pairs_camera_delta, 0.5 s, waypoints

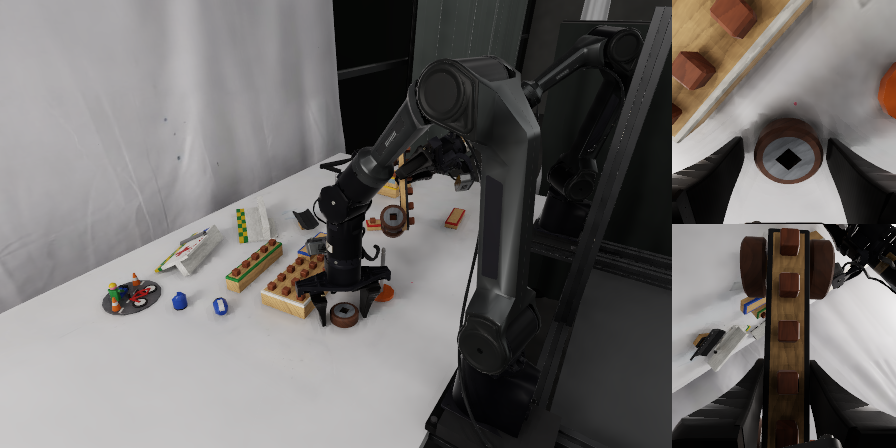R 141 -99 855, -85 52 -2, -13 -25 -96, 31. L 13 158 727, 0 88 48, 96 -13 25, 69. Camera 497, 0 -88 -47

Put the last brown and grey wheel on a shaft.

R: grip=-31 | L: position x=+1 y=+0 z=+0 rotation rx=+0.1 ry=+0.0 rz=-0.4 grip=-54
